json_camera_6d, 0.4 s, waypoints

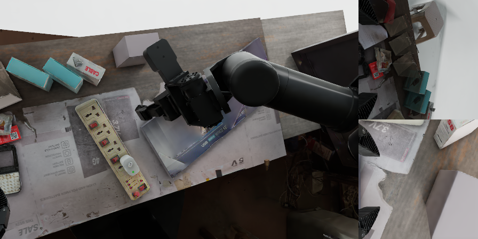R -65 -51 707, -43 -7 90, 75 -58 31, 82. L -384 113 478, -17 -81 56, 93 5 35, 105. Camera 732, 33 -1 -94
{"right": {"position": [-0.065, -0.051, 0.707], "rotation": [-0.495, -0.814, -0.303, 0.754, -0.576, 0.315], "gripper": 0.082}, "left": {"position": [-0.384, 0.113, 0.478], "rotation": [0.311, -0.588, -0.747, 0.935, 0.047, 0.352], "gripper": 0.105}}

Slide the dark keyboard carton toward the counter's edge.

{"right": {"position": [0.057, -0.144, 0.751], "rotation": [-0.543, -0.805, -0.238, 0.754, -0.593, 0.283], "gripper": 0.083}, "left": {"position": [-0.384, 0.113, 0.478], "rotation": [0.311, -0.588, -0.747, 0.935, 0.047, 0.352], "gripper": 0.105}}
